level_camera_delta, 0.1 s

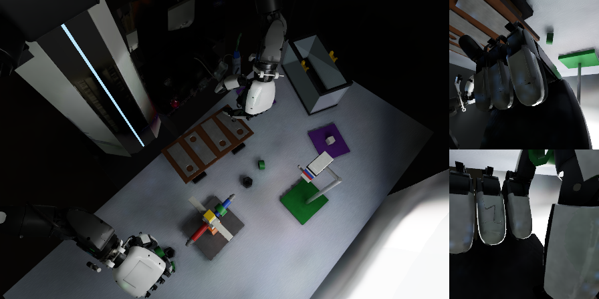R -166 770 17, 49 73 48, -62 -10 78, 27, tips 39 94 67, 40 42 72, 23 74 8, 39 72 -5, 53 72 -17. L -3 706 423, -93 35 -13, 34 64 -69, 43, tips 29 -106 73, 31 -38 76, 19 -74 9, 32 -73 -5, 47 -73 -20. Camera 857, 0 93 36, 100 0 0

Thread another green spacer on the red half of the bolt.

R531449486503488491473i500500500 L500500500500500500506t500501500i500499500
